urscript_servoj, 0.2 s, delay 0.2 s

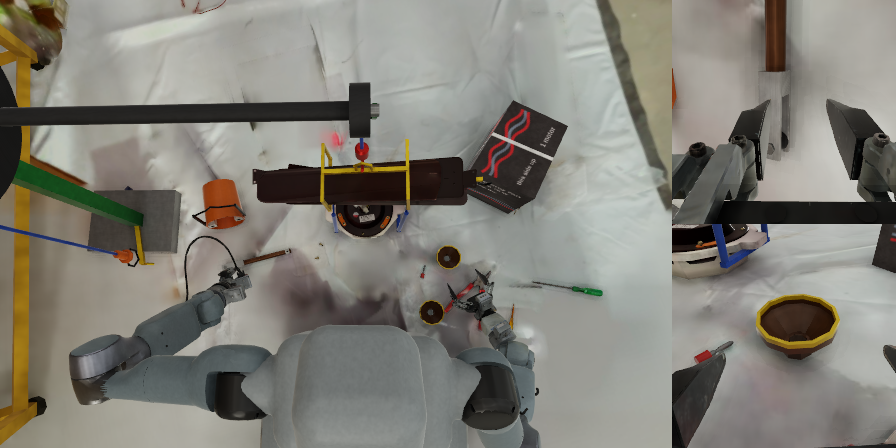R joints -96 71 41 63 15 39 -41, 244 -316 72, 83 41 -38, 45 -89 1, 101. L joints 66 -16 33 -93 -8 16 -5, 253 425 56, 41 -3 -91, -88 -26 -39, 36. Camera 127 -7 1591, 19 7 -98, 1 -100 -6
servoj([-1.6705, 1.2423, 0.7130, 1.0985, 0.2571, 0.6733, -0.7187]) # right
rq_move(1) # right
servoj([1.1515, -0.2861, 0.5784, -1.6192, -0.1443, 0.2750, -0.0803]) # left
rq_move(164) # left

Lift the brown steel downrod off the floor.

servoj([0.9839, -0.2563, 0.5352, -1.5150, -0.1923, 0.1440, 0.4088]) # left
rq_move(147) # left
